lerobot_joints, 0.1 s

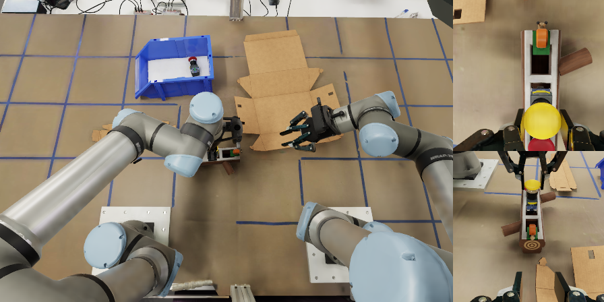R joints 70 -104 136 -96 -46 -126, 328 -151 173, -7 76 -64, 100 9 0, 36. L joints -114 -84 -128 -57 91 61, 307 92 137, 2 0 -100, -100 -9 -2, 39. Camera 28 52 959, 31 -1 -95, 0 -100 1
{"right_j1.pos": 69.8, "right_j2.pos": -103.9, "right_j3.pos": 135.9, "right_j4.pos": -95.7, "right_j5.pos": -45.9, "right_j6.pos": -126.4, "right_grip.pos": 41, "left_j1.pos": -114.4, "left_j2.pos": -84.0, "left_j3.pos": -127.7, "left_j4.pos": -57.0, "left_j5.pos": 91.0, "left_j6.pos": 60.7, "left_grip.pos": 45}

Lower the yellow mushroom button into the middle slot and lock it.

{"right_j1.pos": 69.8, "right_j2.pos": -103.9, "right_j3.pos": 135.9, "right_j4.pos": -95.7, "right_j5.pos": -45.9, "right_j6.pos": -126.4, "right_grip.pos": 40, "left_j1.pos": -114.4, "left_j2.pos": -84.4, "left_j3.pos": -128.1, "left_j4.pos": -56.3, "left_j5.pos": 91.0, "left_j6.pos": 60.8, "left_grip.pos": 0}
